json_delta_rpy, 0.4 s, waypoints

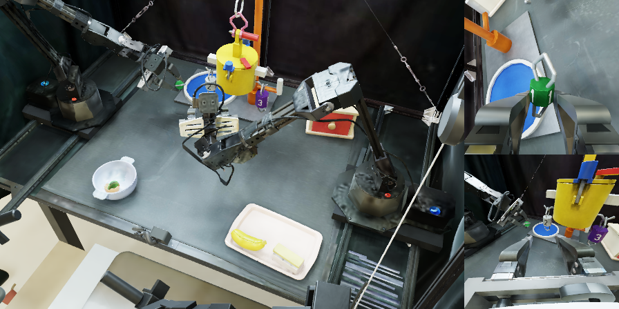R 10 18 192, 87 48 -8, 48 -88 -1, 50. L 147 186 115, 25 -69 -68, -83 21 -52, 24. Camera -772 -386 948, 62 26 -74, 39 -92 0

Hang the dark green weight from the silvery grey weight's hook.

{"right": {"position": {"x": 0.0, "y": -0.1, "z": 0.0}, "grip": 0.81}, "left": {"position": {"x": -7.1, "y": -38.9, "z": 16.9}, "rotation": {"roll": -19.4, "pitch": 7.6, "yaw": 20.3}, "grip": 0.00}}
